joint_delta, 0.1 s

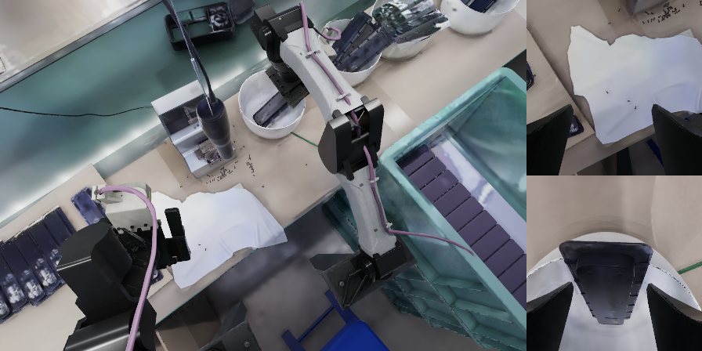R joints -2 146 144 -87 21 86, 485 -267 74, -1 -37 -93, -100 -3 2, 71. L joints -10 65 62 -44 8 8, 288 149 207, 64 -26 -72, -37 -93 0, 76. Camera 153 0 759, 23 -13 -96, -50 -87 0

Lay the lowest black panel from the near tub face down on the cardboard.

R500500500500500500497 L500500500500500500502
